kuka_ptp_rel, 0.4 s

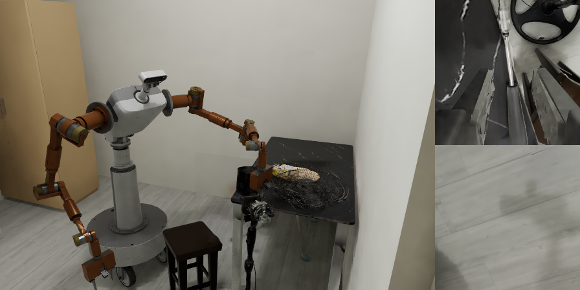R joints 116 -89 -68 -79 11 52 -8, 392 -428 -340, 12 0 -99, 1 -100 0, 84. L joints -33 65 -10 -57 -77 87 -51, 894 257 65, -1 0 -100, 4 -100 0, 20. Base. Camera 1726 -1078 920, -61 72 -34, 76 65 0

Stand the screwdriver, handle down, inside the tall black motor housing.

L: PTP_REL {A1 3.11, A2 1.38, A3 1.17, A4 4.24, A5 0.47, A6 -4.38, A7 1.34}
L: GRIP(18.7)
